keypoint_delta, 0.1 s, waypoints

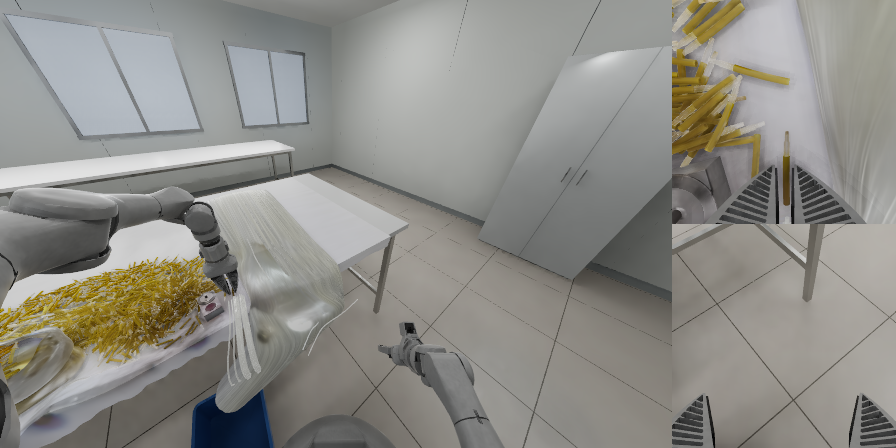R 246 847 387, -1 87 50, 100 2 -1, 119. L -402 628 495, -1 100 0, 87 0 49, 12. Base. Camera 644, 0 54 84, 100 -1 0

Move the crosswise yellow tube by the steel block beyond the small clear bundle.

R500500500504500500495500500 L501500500511500507491500496 B499500500
